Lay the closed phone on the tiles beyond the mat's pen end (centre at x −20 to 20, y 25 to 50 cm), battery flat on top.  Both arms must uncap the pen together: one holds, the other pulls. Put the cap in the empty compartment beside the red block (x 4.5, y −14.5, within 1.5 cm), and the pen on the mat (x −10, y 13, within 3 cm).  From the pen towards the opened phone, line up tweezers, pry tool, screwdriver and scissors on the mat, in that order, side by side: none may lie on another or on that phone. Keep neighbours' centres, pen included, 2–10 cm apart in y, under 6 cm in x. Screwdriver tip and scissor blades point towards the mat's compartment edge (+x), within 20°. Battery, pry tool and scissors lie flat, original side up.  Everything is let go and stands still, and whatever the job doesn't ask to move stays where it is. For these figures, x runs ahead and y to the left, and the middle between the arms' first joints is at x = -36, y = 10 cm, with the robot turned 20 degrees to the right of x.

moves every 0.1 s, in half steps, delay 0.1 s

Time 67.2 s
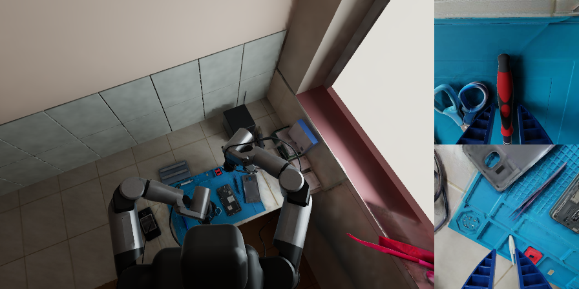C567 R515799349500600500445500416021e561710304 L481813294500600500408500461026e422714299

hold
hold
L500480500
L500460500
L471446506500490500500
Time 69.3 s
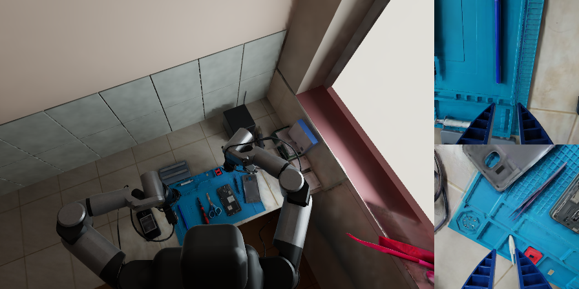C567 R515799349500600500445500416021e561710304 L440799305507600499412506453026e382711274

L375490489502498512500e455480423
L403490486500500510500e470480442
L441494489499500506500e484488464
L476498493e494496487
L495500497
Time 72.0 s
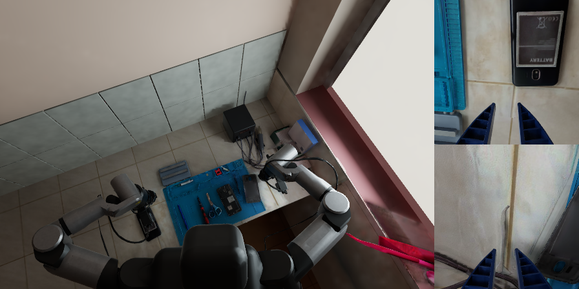C567 R560809338500600500410500456021e594716284 L416797303500600500412500453026e372707258

R502512499
R503514497500504500500
R502514499
R503514497499504498500e497494505
R502512499e495494507
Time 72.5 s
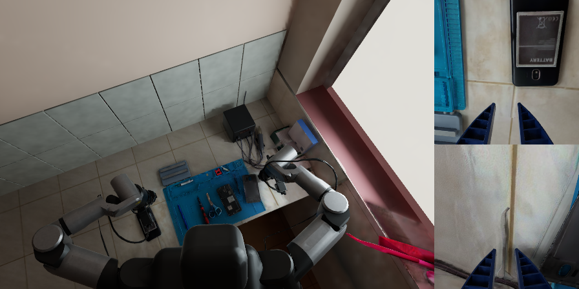C567 R560811339499600501409500459021e594717284 L416797303500600500412500453026e372707258

R503510500
R502510499500502500500
R502512499500504500500
R503514497
R502514499500504500500
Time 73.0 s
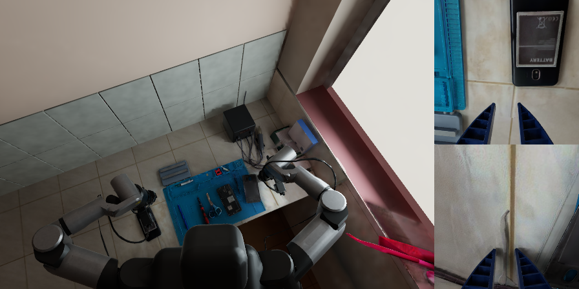C567 R560814339500600501408500461021e593717285 L416797303500600500412500453026e372707258

R502512499
R500508497
R500500500
hold
R500498500
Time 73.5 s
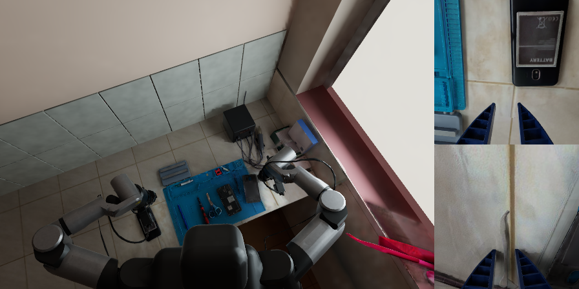C567 R560815339500600501407500463021e593718285 L416797303500600500412500453026e372707258

hold
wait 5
R502502499500500500479
R502500499500500500479
R500500500500500500492
R500500500500500500495
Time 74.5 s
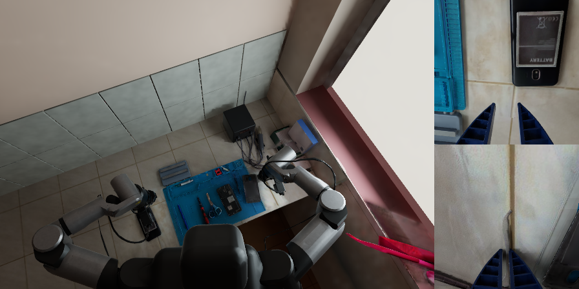C567 R560815339500600501407500463006e593718285 L416797303500600500412500453026e372707258

R500500500500500500495
R500500500500500500495
R500480500
R502460499
R473446489503498500495
R443444477501496502495
R455464486500494500495
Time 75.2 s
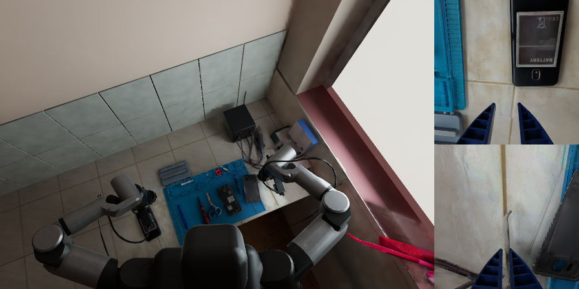C567 R557808336500600500407500463006e594714285 L416797303500600500412500453026e372707258

R484486500
hold
hold
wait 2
R490500500e498502501
R462504498500500503495e487506513
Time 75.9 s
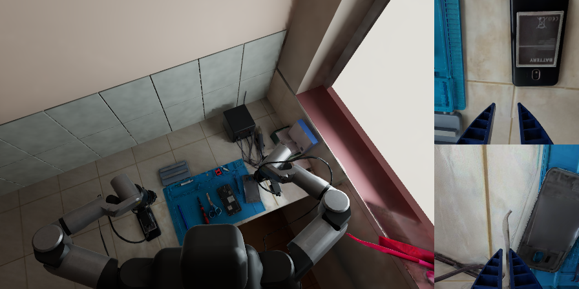C567 R553805335500600500408501461006e592713286 L416797303500600500412500453026e372707258

R422508494499500506495e470512527
R389510488497500505495e451516541
R360510478495500507495e433520550
R344508468497498505495e417518553
R336506451e404516550
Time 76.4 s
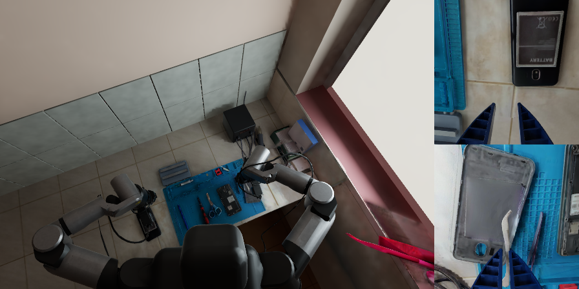C567 R528807332496600498407496464006e581716294 L416797303500600500412500453026e372707258

R334502437497496500495e392512548
R340500425e385508540
R355500418e384502529
R372502411502494496495e386498519
R393502412503494495495e391498509
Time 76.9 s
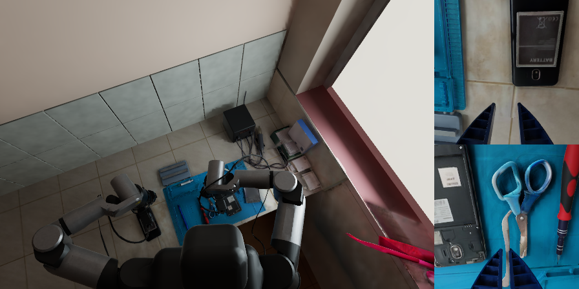C567 R488807314496600497407495464006e555719304 L416797303500600500412500453026e372707258

R414502418506494495495e403496502
R437502430505496496495e422494497
R458502446505496496495e441496494
R477502469e465498495
R491502486e486498499
